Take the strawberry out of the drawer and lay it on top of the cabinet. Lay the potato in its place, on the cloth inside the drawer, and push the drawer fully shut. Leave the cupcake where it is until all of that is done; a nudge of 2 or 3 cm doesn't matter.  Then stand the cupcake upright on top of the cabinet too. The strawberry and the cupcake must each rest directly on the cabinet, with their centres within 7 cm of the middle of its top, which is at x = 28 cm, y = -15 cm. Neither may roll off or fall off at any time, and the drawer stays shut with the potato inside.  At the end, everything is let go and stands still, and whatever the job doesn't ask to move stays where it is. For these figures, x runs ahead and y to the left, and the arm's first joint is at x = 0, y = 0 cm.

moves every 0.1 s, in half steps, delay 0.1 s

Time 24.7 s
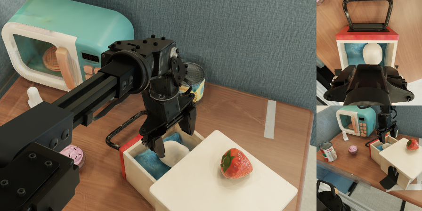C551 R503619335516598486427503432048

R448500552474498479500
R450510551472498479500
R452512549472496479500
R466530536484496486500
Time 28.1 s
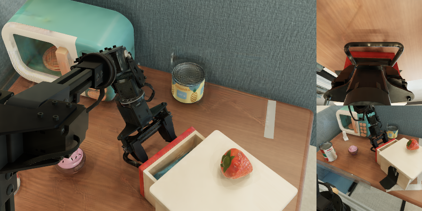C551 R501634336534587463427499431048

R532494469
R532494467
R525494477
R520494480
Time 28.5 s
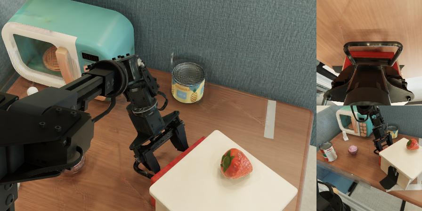C551 R505634332534587463427499431048

R520494480
R518494480
R518494480
R514494486
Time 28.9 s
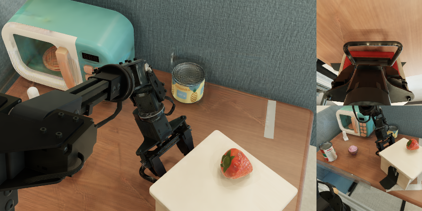C551 R507634330534587464428499431048

R516494486
R516494484
R518494482
R516496484
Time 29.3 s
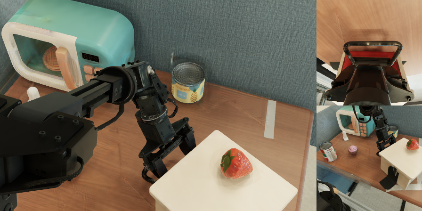C551 R508634329534587465429500430048

R516496486
R516496486
R516494486
R516494486
R516496486
R514496487
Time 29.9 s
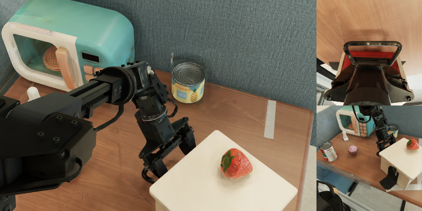C551 R508634329534587465429500429048

R512496487
R512498487
R496478504498504500500
R480458520500504502500
R465452526505508507500
R447458536515510510500
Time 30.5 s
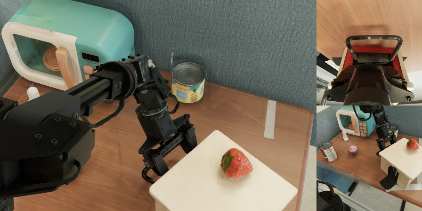C551 R508628329532587462426498433048

R430472532523512513500
R418484527524514515500
R413492522522512515500
R413496520523510513500
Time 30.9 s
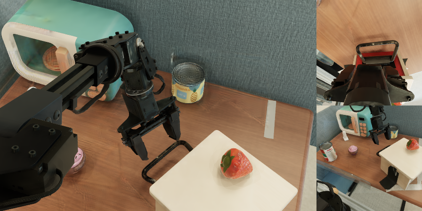C551 R497624333521594472419501442048

R412498516521508512500
R410496516520508514500
R410498516520510514500
R410498514520510514500
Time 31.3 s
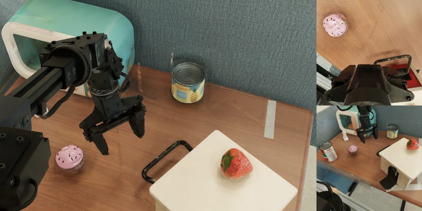C551 R482624336512598484413502450048

R439498509511504509500
R445498508511504509500
R439502509515508512500
R439500507515506512500
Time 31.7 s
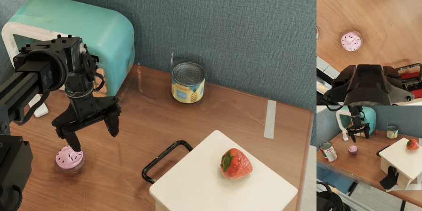C551 R473625337505600492410501455048

R453498507509502507500
R465508504505500505500
R468516502504500504500
R470516500501500506500
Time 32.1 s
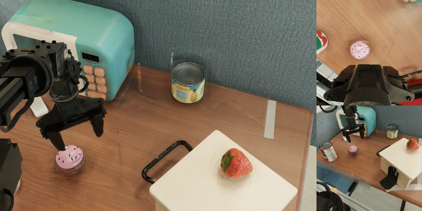C551 R469626337504600496410502457048

R470514500501500506500
R472514501
R472514501502502504500
R471514503
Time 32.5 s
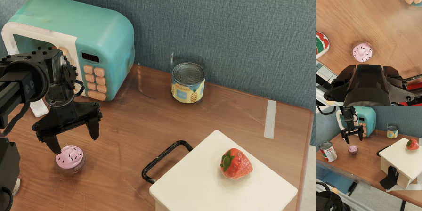C551 R467628338503600499409502458048

R472512501
R476508501
R478504501
R480502502
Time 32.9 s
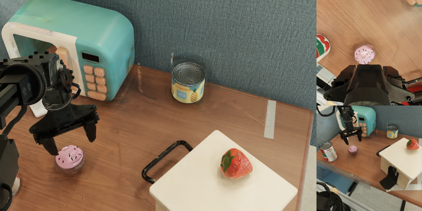C551 R466629337503600499409502458048

R480502502
R480502502
R480502502
R488502501
R494500501
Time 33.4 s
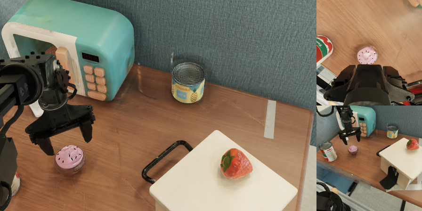C551 R464629338501600499409501458048

R496500502
hold
hold
hold
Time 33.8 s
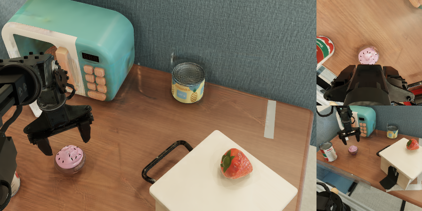C551 R464629338501600499409501458048

hold
R498516502
R496532504
R498526500
R498522498
R500524500
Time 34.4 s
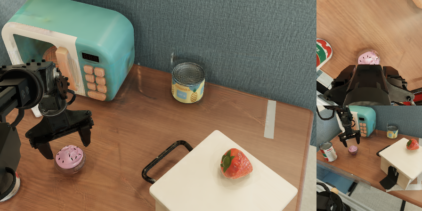C551 R463634339501600500409501458048

R500524498
R500514496
R500510498
R500514498
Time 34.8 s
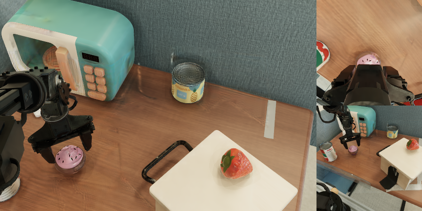C551 R463637339501600500409501458048

R500516498
R498516498
R498514498
R500508498500500500495
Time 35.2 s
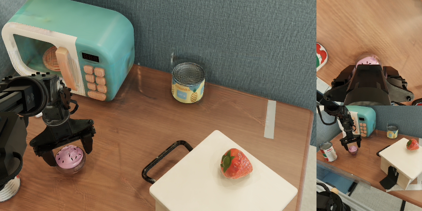C551 R463640339501600500409501458048

R500504498500500500495
R500502498500500500490
R500502498500500500490
R500502498500500500490
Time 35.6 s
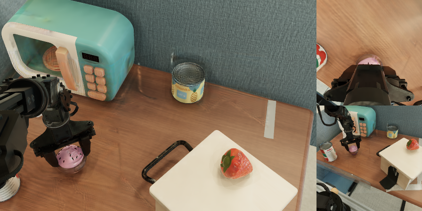C551 R463640339501600500409501458039

R502500498500500500490
R500500498500500500495
R500502498500500500495
R500502498500500500495
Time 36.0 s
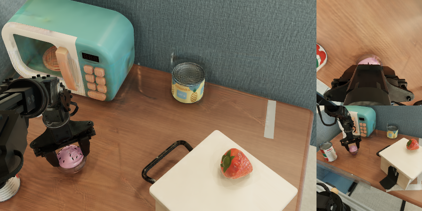C551 R463640339501600500409501458038

R500500498500500500505
hold
hold
R500468502
R501434506
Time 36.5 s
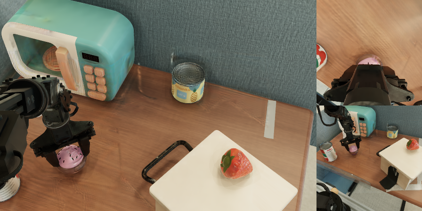C551 R463640338501600498409500458039

R507420505500512500500
R513418508506524501500
R533434494506528501500
R548448482504532498500
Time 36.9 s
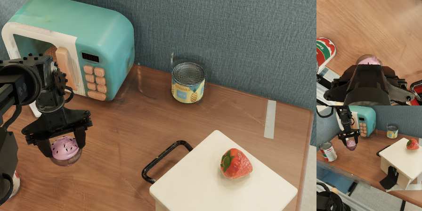C551 R464628336500600496405499468039

R561456475502534498500
R562460473502530498500
R562462469502530500500
R564462469502530500500
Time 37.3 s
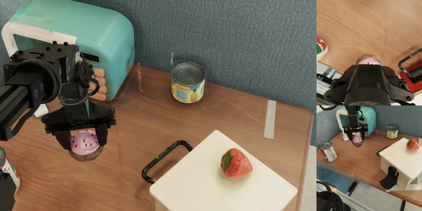C551 R476620332500600498401500489038

R564464469502532498500
R562464469502532498500
R560464469502530500500
R564462469502532498500
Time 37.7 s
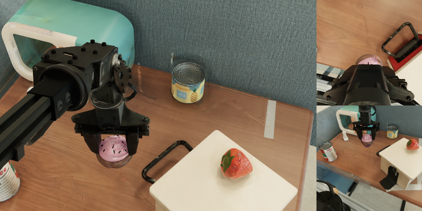C551 R487615325499600497401500510039

R564462469502532498500
R562460471502530498500
R564460469502530498500
R564460469502532498500
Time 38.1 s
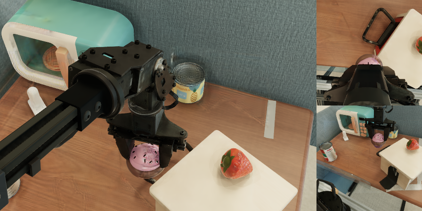C551 R499609319498600496405500530038

R564462469502532498500
R564466467502532498500
R562488469502530498500
R556504472502528498500
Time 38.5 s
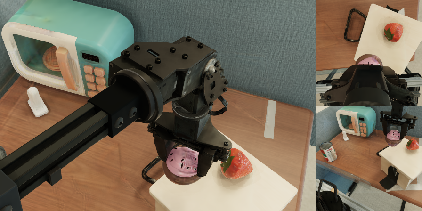C551 R511603312499600498413500549039

R536504482500520500500
R519516494500508498500
R508526499
R506526497
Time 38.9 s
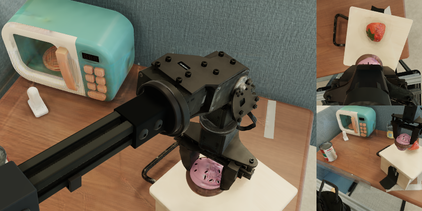C551 R516606311501600500417501556039

R505524495
R506518497
R504508498
R504506498
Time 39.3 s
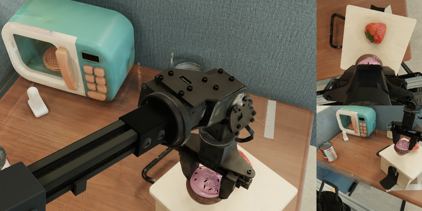C551 R516611310500600499417501556039

R504510498
R504514498
R504514498
R504510498
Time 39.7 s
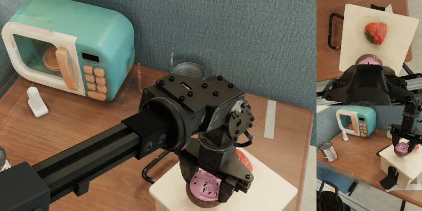C551 R516613310500600499417501556039

R504504498
hold
R504498498
R504498498
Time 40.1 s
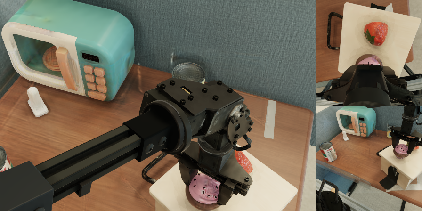C551 R516614310500600499417501556039

R504498498
R504498500
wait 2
R502500500
R502504500
R500504500500500500514
R500502500500500500511
R500500500500500500507
hold
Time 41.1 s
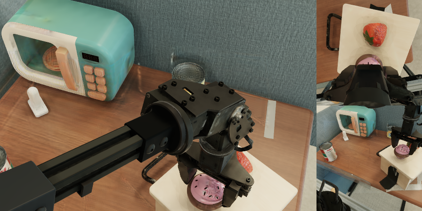C551 R516614310501600500418501557048

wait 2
R500474500
R500448500
R500438502
R500440502
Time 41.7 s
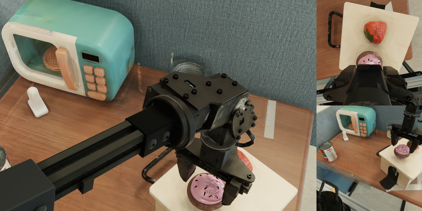C551 R516610310498600497418500557048

R488444513
R477446522
R470454529
R468462533
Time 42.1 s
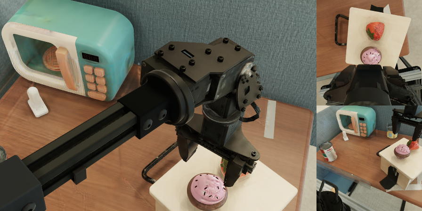C551 R514600313498600497419500558048

R478478520
R489488507
R496494500
R496494500
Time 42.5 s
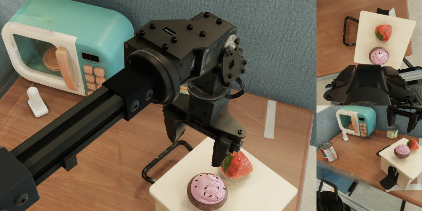C551 R511598315498600498418500557048

R496494500
R496494500
R496494502
R498496502
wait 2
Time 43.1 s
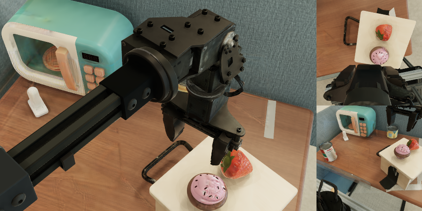C551 R511597315498600498418500558048

hold
hold
hold
hold
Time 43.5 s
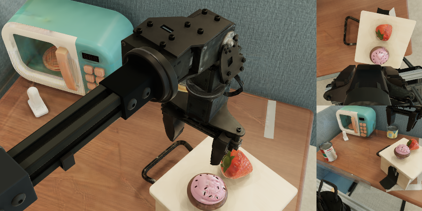C551 R511597315498600498418500558048

hold
hold
hold
hold
